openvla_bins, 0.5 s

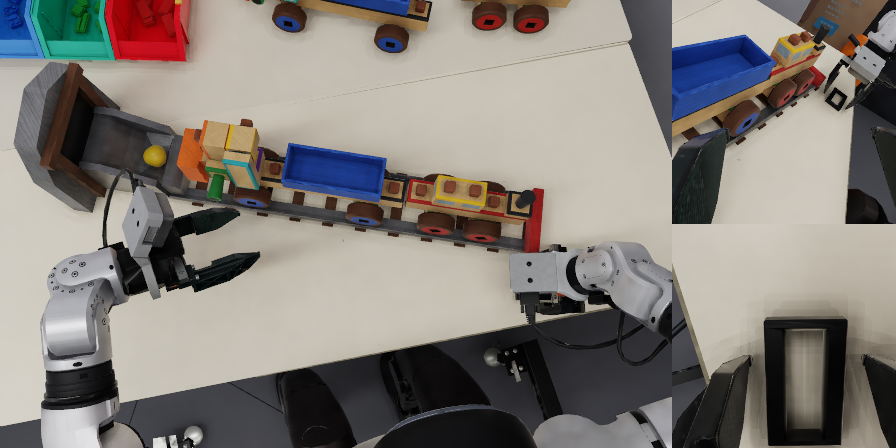R 275 86 810, -27 23 94, 2 -97 24, 52. L -106 13 642, 90 -30 31, 43 66 -61, 64. Camera 822, 0 -23 -97

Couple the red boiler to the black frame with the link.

128 128 128 128 126 129 0 128 128 128 128 128 128 199
